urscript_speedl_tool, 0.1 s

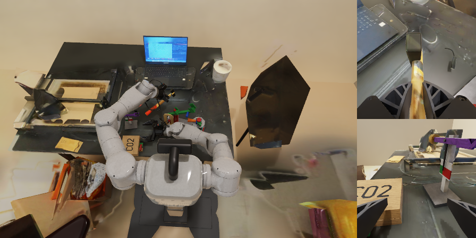R -231 1199 601, -96 24 12, 12 0 99, 89. L -65 1106 825, 50 77 38, 64 -3 -77, 17. Camera 1261, 1 86 50, 100 -1 0

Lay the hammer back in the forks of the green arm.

speedl(in_tool([0.000, 0.000, 0.000, 0.00, 0.00, 0.00]), a=5) # right
rq_move(0) # right
speedl(in_tool([0.118, 0.157, -0.150, -0.62, 0.30, 0.55]), a=5) # left
rq_move(255) # left
